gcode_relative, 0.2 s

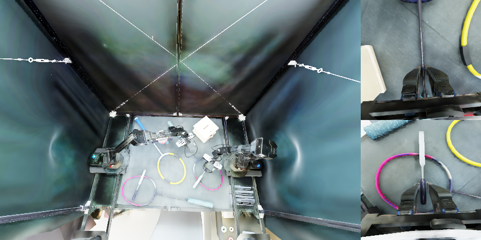R -50 -235 33, -47 36 -81, 61 79 0, 17. L 143 -82 12, -22 -21 -95, -61 79 -4, 6. Camera -234 -14 1242, 45 -1 -89, 2 -100 2

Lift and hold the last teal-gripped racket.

T1 G91 G1 X0.2 Y0.4 Z-6.6 A0.0 B0.0 C0.0 S0.0
T2 G91 G1 X0.0 Y0.0 Z0.0 A0.0 B0.0 C0.0 S0.0
